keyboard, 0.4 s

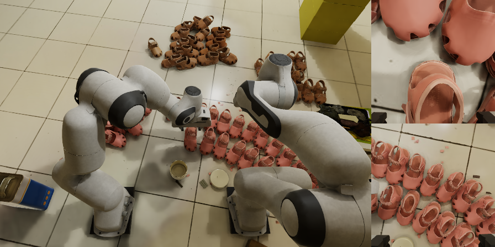R 305 787 505, 1 100 -1, 100 -1 3, 78. L 44 1037 535, 0 99 -13, 100 0 3, 78. Camera 1109, 1 88 48, 100 -1 0

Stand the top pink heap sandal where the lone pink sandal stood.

L> a43 r39 w19 i5 q9 l1 x1
